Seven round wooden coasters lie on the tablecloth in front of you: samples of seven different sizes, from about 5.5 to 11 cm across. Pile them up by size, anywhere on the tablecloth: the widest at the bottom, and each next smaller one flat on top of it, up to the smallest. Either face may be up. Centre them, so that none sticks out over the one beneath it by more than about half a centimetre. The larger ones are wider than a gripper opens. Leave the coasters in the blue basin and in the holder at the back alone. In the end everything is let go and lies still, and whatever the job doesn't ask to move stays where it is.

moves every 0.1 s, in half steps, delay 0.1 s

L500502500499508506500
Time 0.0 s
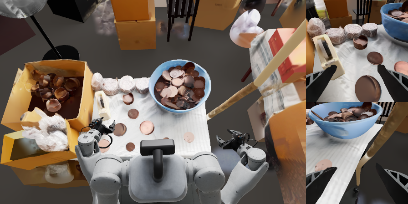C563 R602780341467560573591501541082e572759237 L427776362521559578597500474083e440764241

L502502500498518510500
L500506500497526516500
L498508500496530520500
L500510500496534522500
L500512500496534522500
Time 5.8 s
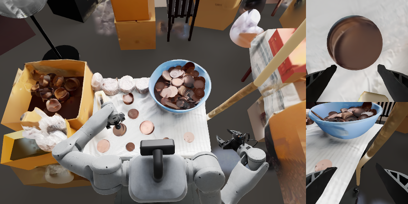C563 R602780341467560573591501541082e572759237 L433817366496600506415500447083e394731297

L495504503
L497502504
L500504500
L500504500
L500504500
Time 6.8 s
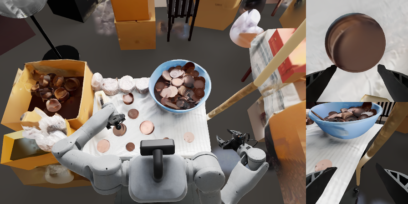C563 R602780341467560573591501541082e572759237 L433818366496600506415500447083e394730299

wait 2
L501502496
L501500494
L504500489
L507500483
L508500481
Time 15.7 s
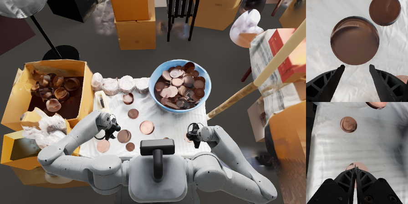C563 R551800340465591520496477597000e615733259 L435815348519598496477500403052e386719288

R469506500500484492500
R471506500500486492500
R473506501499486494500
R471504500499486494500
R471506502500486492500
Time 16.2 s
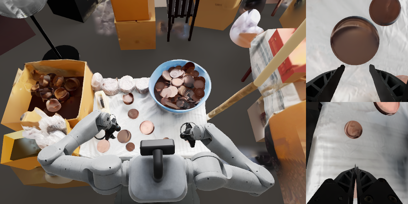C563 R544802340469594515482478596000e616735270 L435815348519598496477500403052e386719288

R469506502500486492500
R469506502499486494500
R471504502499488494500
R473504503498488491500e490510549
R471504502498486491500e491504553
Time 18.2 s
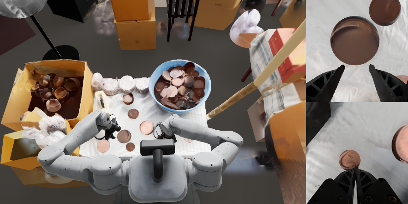C563 R516807340493600501436495576000e596742315 L435815348519598496477500403052e386719288

R473504503500482490500
R473504505498482489500
R484502501499490494500e476472540
R485502505502488498500
R479504504502482500500
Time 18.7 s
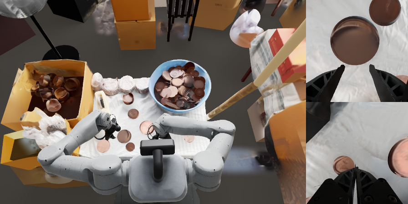C563 R510808340500600500426500567000e588736327 L435815348519598496477500403052e386719288

R471504500502480500500
R473502501504482501500e480472531
R473504501504480503500e479464533
R476502505504478501500
R475504503502478500500
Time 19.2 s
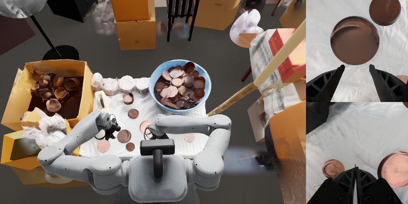C563 R504809340498600502415497553000e583732332 L435815348519598496477500403052e386719288

R477504502502484500500
R477504504504482501500e476468526
R473502503504478503500e474460529
R476500507506476501500
R483502503504484501500
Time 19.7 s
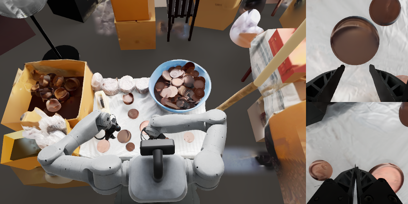C563 R496810341495600504406494535000e577727338 L435815348519598496477500403052e386719288

R481504502502482500500
R475504503504476501500e472476519
R471504504504474501500e469472520
R475502503504474501500
R473502503504474503500
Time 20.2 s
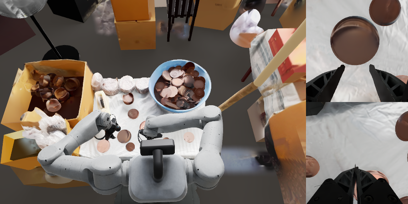C563 R490810341494600505402493517000e571724341 L435815348519598496477500403052e386719288

R475502503504476503500
R475504503504474501500
R471504502506470501500e471482511
R477502502504476503500e478482510
R481502504504474501500
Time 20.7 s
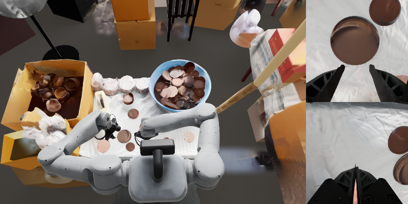C563 R483811340490599506401490492000e565722343 L435815348519598496477500403052e386719288

R475504505506468501500
R479502502504476503500
R481502502504476503500
R477502504505468503500
R483502503504478501500
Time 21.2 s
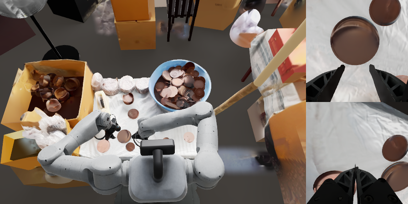C563 R478812341486599506406489467000e561720344 L435815348519598496477500403052e386719288

R483502503504480501500
R477502502504472501500
R483502503504478501500e490506500
R485502505504480503500e494508499
R482502500502476502500
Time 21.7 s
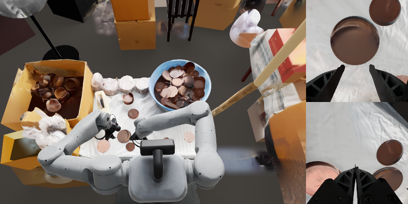C563 R473812341484598506415489448000e557719345 L435815348519598496477500403052e386719288

R480502500504476503500
R489502502504486501500
R492502500502488500500
R487502502502484500500
R487502504502482500500
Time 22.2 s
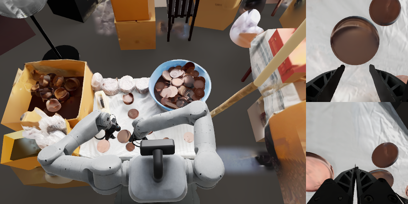C563 R469812341481598505426489434000e555718345 L435815348519598496477500403052e386719288

R487502504502484500500
R491500502502488500500
R491500502
R491500504
R491500504
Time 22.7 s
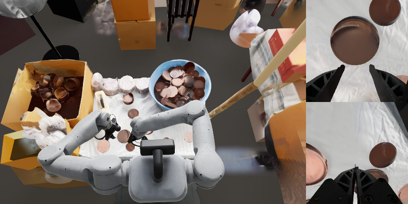C563 R466813341480598504433490427000e553718345 L435815348519598496477500403052e386719288

R491500502e498510498
R492500500e498510498
R492500500
R491500502
R491500502
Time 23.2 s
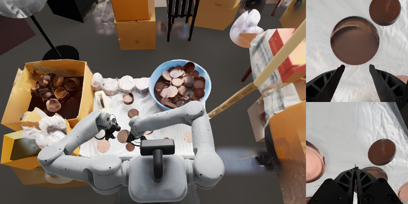C563 R465813342480598504433490427000e551719345 L435815348519598496477500403052e386719288

R491500502
R491500502
R492500500
R492500500
R494500501
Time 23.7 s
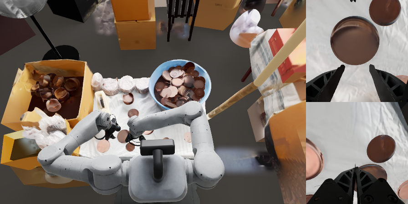C563 R463813342480598505433490427000e550719345 L435815348519598496477500403052e386719288

hold
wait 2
R498502498 L500502500
R498506498 L502504498
R496508499 L502506498
R498508502 L502506498
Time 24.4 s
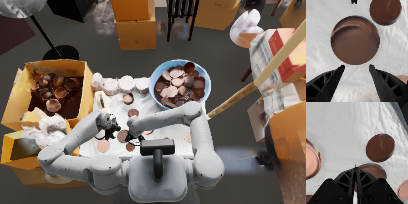C563 R462813342480598504433489427000e549720344 L434815348519598496478500403052e386719288

R500508502 L502508498
R500510500 L502508498
R500510500 L502508498
R500510500 L502506500
R500508502 L502506500
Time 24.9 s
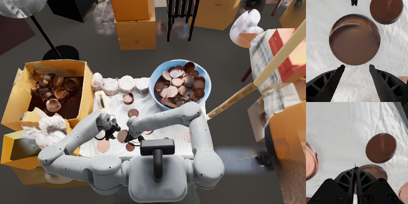C563 R461815342480598504433489427000e548721344 L434817348519598496478500402052e387719288

R500510500 L502506498
R500510500 L504506499
R502510500 L504506499
R502508502 L504504501
R502508502
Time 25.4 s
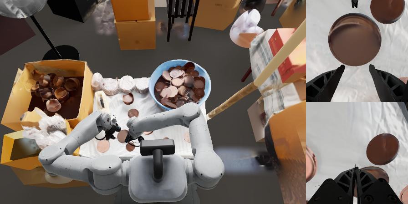C563 R461817342480598504433489427000e547722344 L434817348519598496478500402052e387720288

R500510500
R500510500
R500510500
R502510500
R500500500 L500500500
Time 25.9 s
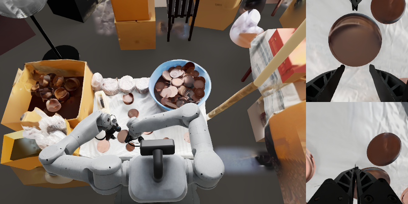C563 R460818342479598504433489426000e547722343 L435818348519598496478500403052e387720289

R500500500
hold
hold
L502504500
R500500502 L502506500
L502506498
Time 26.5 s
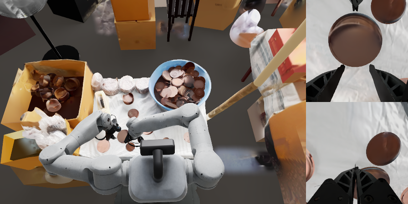C563 R460818342480598504433489427000e547722343 L435818348519598496477500403052e387720289

R498500502 L502502498
R493500503 L504502499
R491500502 L507502497
R494500501 L507502497
R494500499 L509502498
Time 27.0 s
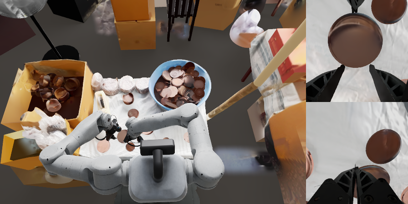C563 R459818343480598505433490427000e545722343 L435818348518598496478500402052e387720289

R494500501 L509502498
R494500501 L509502498
L507502497
L507502497
L507502497
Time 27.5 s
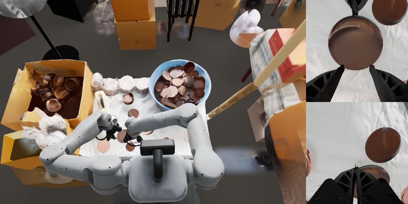C563 R459818343480598505433490426000e544722343 L436818348518598496478500402052e387721289

L507502497
L507502497
L507502497
L507502497
L507502497
R494500499 L511502496
R490500500 L515502495
R490490500 L515492495
R492480500 L513480495
R503466505 L526468501
R514458513 L537462507
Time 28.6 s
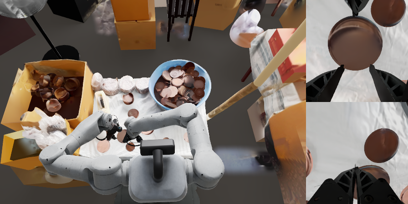C563 R459817343482598504433490427000e545722343 L436817348517598496478500402052e387720289

R519472516 L543474511
R520486514 L543488511
R520492512 L543496509
R520494512 L543498509
R518494512e531504498 L541498508
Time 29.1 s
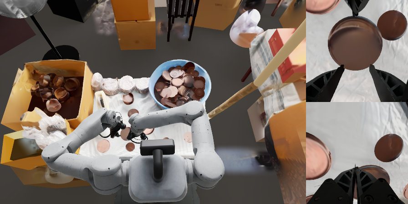C563 R466813346482598504433490427000e552719345 L443813351517598497479500402052e389722292

R510494510e525506499 L534498505
R508492510 L532498504
R512492511 L536498505
R516492513 L539498508
R518492512 L541498508
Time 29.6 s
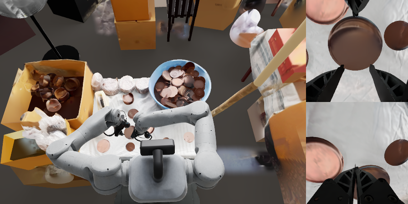C563 R472813348482598504433490427000e558719345 L449813354517598497479500402052e391725296

R518492512 L542498506
R518494512 L540496506
R516494511 L539496508
R518494512 L541498508
R518494512 L541498508
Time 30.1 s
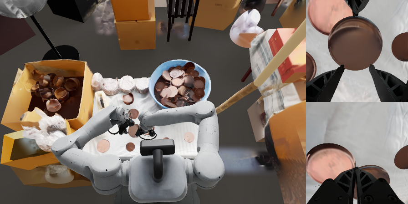C563 R479813351482598504433490427000e564717344 L456813356517598497479500402052e394728301

R511492508 L532498504
R511492508 L532496504
R512494511 L536496505
R518494512 L541496508
R514494511 L538498505
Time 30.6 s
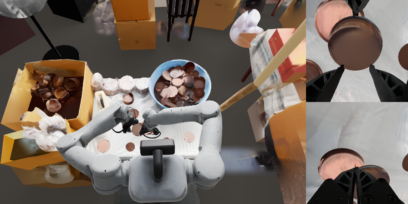C563 R485813354482598504433490427000e569716343 L462813359517598497479500402052e398730305

R514494511 L538498505
R514494511 L536496505
R512492511 L536496505
R509492508 L532496504e512494521
R507494507e510482500 L530498502e510494520
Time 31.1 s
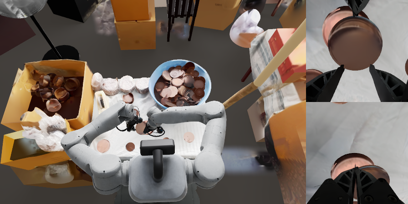C563 R491813356482598504433490427000e574715342 L468813361517598497479500402052e401732309

R506494509e508480502 L528496504
R506494509 L528496504
R505494507 L526496503
R501494506 L524496501
R499494506 L522498500
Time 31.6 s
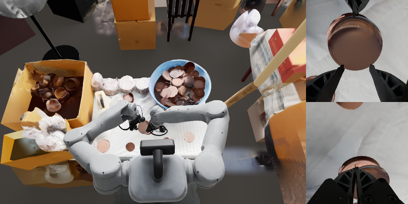C563 R495813357482598504432490427000e577712342 L472813363517598497479500402052e404732312

R499496504 L520500500
R499496504e502484502 L520500500
R497496504e499482504 L521500498
R497496505 L518500500e506492511
R495498505 L516500499e506492511
